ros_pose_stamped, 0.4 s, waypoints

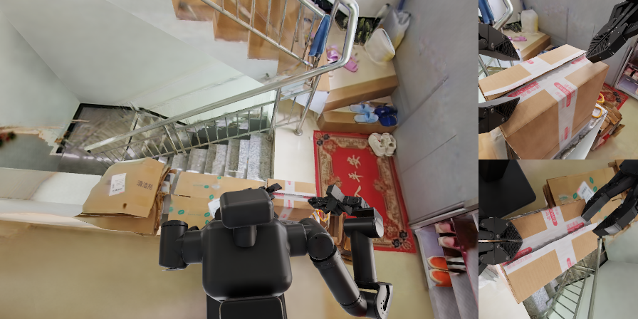R 222 -343 277, 35 55 -76, 84 -54 0, 0. L 283 -177 291, 39 -63 -67, -42 53 -74, 57. Camera -124 17 1450, 46 -2 -89, -6 -100 -1
right_pose: {position: {x: 0.2225, y: -0.3430, z: 0.2772}, orientation: {x: -0.823, y: -0.451, z: -0.304, w: 0.165}}
right_gripper: {position: 0.0000}
left_pose: {position: {x: 0.2826, y: -0.1774, z: 0.2911}, orientation: {x: -0.285, y: 0.869, z: -0.394, w: 0.093}}
left_gripper: {position: 0.0568}

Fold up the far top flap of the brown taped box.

right_pose: {position: {x: 0.2216, y: -0.3432, z: 0.2705}, orientation: {x: -0.823, y: -0.450, z: -0.304, w: 0.166}}
left_pose: {position: {x: 0.2855, y: -0.1813, z: 0.2856}, orientation: {x: -0.283, y: 0.869, z: -0.395, w: 0.094}}
left_gripper: {position: 0.0563}
